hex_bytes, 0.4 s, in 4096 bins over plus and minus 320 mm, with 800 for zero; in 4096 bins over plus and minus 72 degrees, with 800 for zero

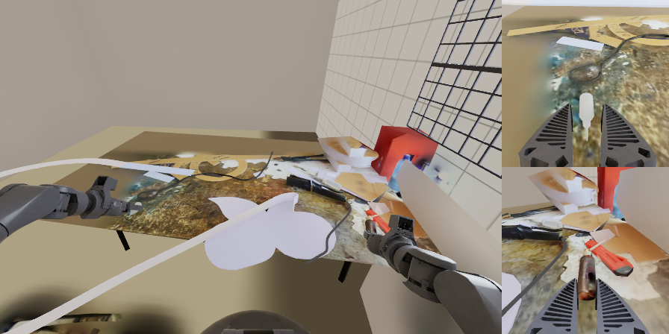R 440 574 504, 25 57 78, 93 9 -36, 33. L -484 570 637, 5 70 71, 100 1 -7, 55. Base. Camera 599, 0 50 86, 100 -1 0

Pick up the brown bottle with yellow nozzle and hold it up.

800800800800800800FFF84E80179D8018047FE892800800800
